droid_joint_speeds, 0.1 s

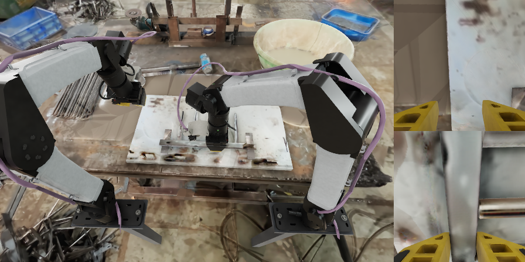R joints 50 109 75 -55 0 -38, 222 -28 37, 1 0 -100, 100 -4 1, 22. L joints -8 88 71 -58 -2 -5, 320 249 132, 25 -1 -97, -4 -100 0, 37. Camera -124 8 607, 57 4 -82, 3 -100 -3

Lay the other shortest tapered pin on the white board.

[-0.04, 0.04, 0.06, -0.02, -0.01, -0.04, 1.00, 0.00, 0.00, 0.00, 0.00, 0.00, 0.00, 0.61]
